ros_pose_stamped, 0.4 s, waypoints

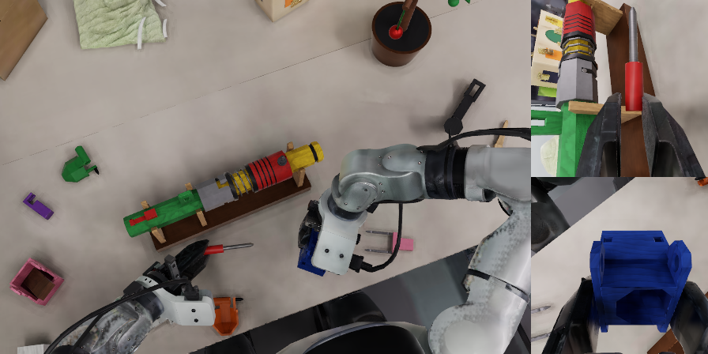R 192 -61 76, -25 38 -89, 60 78 17, 40. L 240 99 75, 47 -79 -40, -56 9 -82, 12. Camera 66 65 940, 28 -10 -96, -33 -94 0
right_pose: {position: {x: 0.1921, y: -0.0607, z: 0.0758}, orientation: {x: -0.293, y: -0.927, z: -0.149, w: 0.180}}
right_gripper: {position: 0.0399}
left_pose: {position: {x: 0.2402, y: 0.0994, z: 0.0747}, orientation: {x: -0.399, y: 0.737, z: -0.545, w: 0.022}}
left_gripper: {position: 0.0116}

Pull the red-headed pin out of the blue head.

right_pose: {position: {x: 0.1923, y: -0.0568, z: 0.0728}, orientation: {x: -0.365, y: -0.864, z: -0.204, w: 0.282}}
right_gripper: {position: 0.0000}
left_pose: {position: {x: 0.2370, y: 0.1200, z: 0.0618}, orientation: {x: -0.528, y: 0.694, z: -0.485, w: -0.067}}
left_gripper: {position: 0.0000}
